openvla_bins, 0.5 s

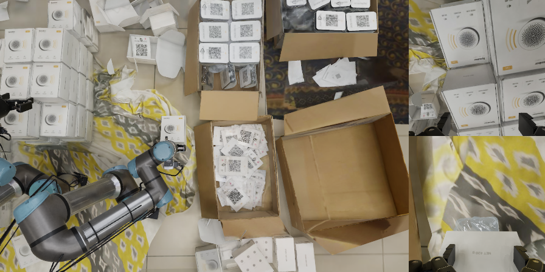R -158 55 1411, -1 -1 100, -100 1 -1, 78. L -704 -147 1109, 8 -39 92, -98 -19 0, 88. Camera 1529, 0 -10 -100

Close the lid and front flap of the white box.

127 132 148 137 128 127 228 128 128 128 128 128 128 255
